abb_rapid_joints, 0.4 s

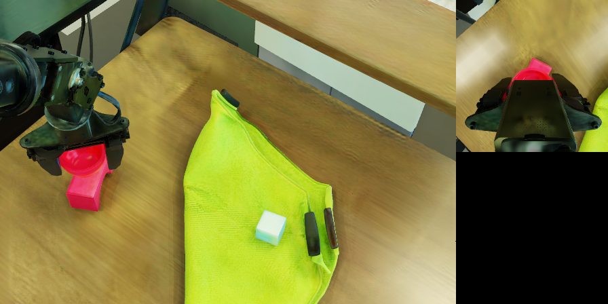R joints 27 19 23 11 36 -34, 299 174 59, 14 21 -97, 80 -60 -1, 45. Camera 99 -166 555, 47 37 -80, 61 -79 0
MoveAbsJ [27.3,18.6,23.1,11.4,36.0,-33.6], vmax, fine, tool0;
g_MoveTo 45.0;

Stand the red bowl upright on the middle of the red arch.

MoveAbsJ [27.7,19.8,22.6,11.3,36.0,-33.3], vmax, fine, tool0;
g_MoveTo 34.7;
